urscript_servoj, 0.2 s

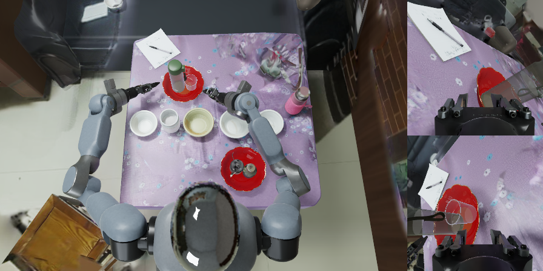R joints -27 70 -1 86 116 -32 54, 625 -16 86, 50 52 -69, -24 -68 -69, 42. L joints 21 -50 6 -56 -75 41 29, 688 233 68, 58 -67 -46, -26 -69 68, 42. Camera 14 2 1330, 31 0 -95, 0 -100 0
servoj([-0.4723, 1.2151, -0.0242, 1.5019, 2.0259, -0.5567, 0.9348]) # right
rq_move(150) # right
servoj([0.3680, -0.8651, 0.1083, -0.9723, -1.3081, 0.7128, 0.5006]) # left
rq_move(150) # left

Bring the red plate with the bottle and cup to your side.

servoj([-0.4316, 1.2037, -0.0856, 1.4529, 2.0311, -0.5264, 0.8986]) # right
rq_move(152) # right
servoj([0.3351, -0.8731, 0.1566, -0.9402, -1.3312, 0.6955, 0.4943]) # left
